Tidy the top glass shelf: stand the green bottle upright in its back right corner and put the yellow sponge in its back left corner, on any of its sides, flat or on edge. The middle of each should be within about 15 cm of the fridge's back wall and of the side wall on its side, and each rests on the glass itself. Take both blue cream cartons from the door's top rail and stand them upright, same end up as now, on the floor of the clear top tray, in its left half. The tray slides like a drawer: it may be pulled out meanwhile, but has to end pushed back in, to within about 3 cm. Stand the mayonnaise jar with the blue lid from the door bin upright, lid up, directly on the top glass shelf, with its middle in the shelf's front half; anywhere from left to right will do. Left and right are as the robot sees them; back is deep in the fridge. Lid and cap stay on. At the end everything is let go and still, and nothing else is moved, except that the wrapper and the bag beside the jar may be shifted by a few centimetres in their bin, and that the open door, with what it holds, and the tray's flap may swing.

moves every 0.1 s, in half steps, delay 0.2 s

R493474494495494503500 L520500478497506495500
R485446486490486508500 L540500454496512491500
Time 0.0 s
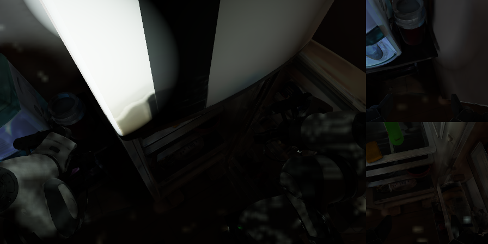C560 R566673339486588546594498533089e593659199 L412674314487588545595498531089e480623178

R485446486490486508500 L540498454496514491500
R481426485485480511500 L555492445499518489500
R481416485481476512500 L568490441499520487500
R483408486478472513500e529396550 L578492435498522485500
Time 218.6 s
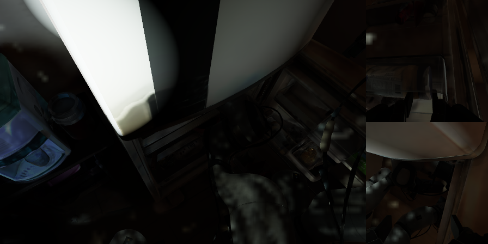C560 R596609357444575466548563561089e609605287 L578698362561577520459509591034e514623234

hold
L498500501500490498500
L494500501501480496500
L494500499500482498500
L497502495502488500500
L500506500
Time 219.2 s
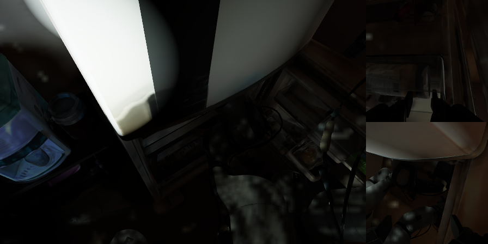C560 R596609357444575466548563561089e609605287 L577698363561576523455509589034e514622233

L502510507
L504514509
L507518512
L505518512
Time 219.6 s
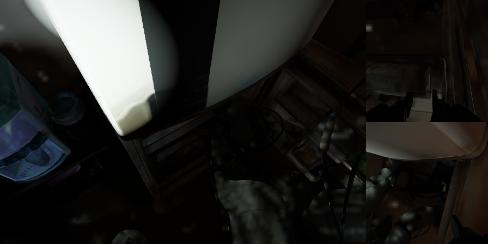C560 R596609357444575466548563561089e609605287 L577698362561575525452510587034e514622231

L505518512
L503516511
L503514513
L503512513500500502466
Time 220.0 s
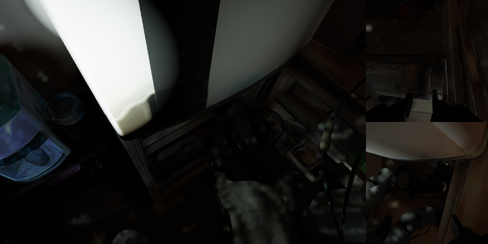C560 R596609357444575466548563561089e609605287 L578698362561575525452510587034e515623231

L503512513500500502466
L503510511501500502469
L504506509501500502479
L502502507501500502488
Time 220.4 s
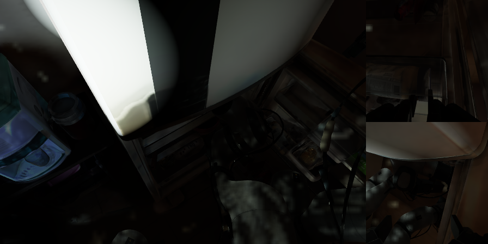C560 R596609357444575466548563561089e609605287 L578699362561575525451510587017e515623231

L503500505
hold
hold
hold
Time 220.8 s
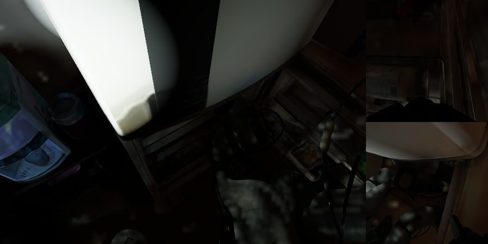C560 R596609357444575466548563561089e609605287 L578700363560576526451509587000e516624232

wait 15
L493492494501500496500
L487482493504500493500
L481470495511498488500
L473460493518496484500
L468460496522492485540
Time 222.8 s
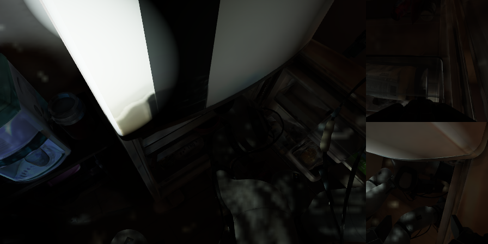C560 R596609357444575466548563561089e609605287 L578699364560575527451508587000e516624232

L463466499524490487540
L463476509519484490539
L462484520513480491530
L469498527507480498521
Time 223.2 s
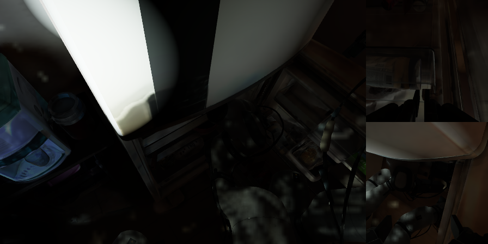C560 R596609357444575466548563561089e609605287 L575694366562569537446503584016e515623228

L474508531501480502512
L485520527496484507500
L494532525490486514500
L500534525490490516500
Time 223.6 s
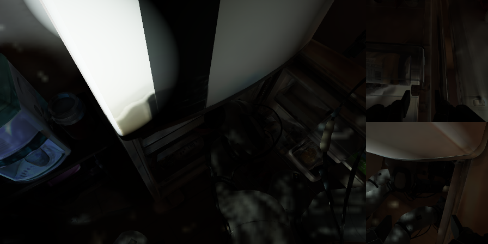C560 R596609357444575466548563561089e609605287 L571693370559567545438502579042e515623227

L502530523489494518500
L502528519493496513500
L502528515494498509500
L501528511496500507500
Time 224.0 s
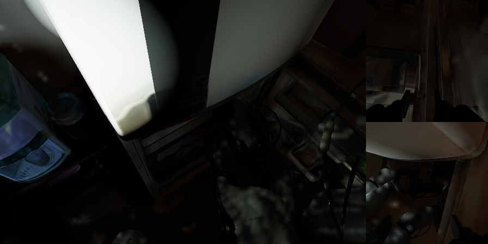C560 R596609357444575466548563561089e609605287 L571696372552573543435502576042e517626229

L502528509497500505500
L502528507497500505500
L502528507
L501520506
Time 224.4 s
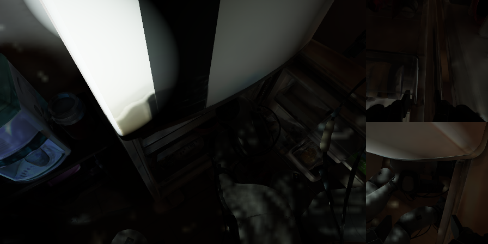C560 R596609357444575466548563561089e609605287 L572699373550576542434501575042e519628231

L499514506
L502508500
L507508498
L510508492498502501500
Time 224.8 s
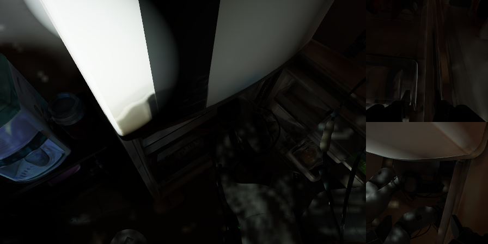C560 R596609357444575466548563561089e609605287 L572702373549576542434501575042e520629231

L511508488
L512508486
L513508482498504501500
L512508484
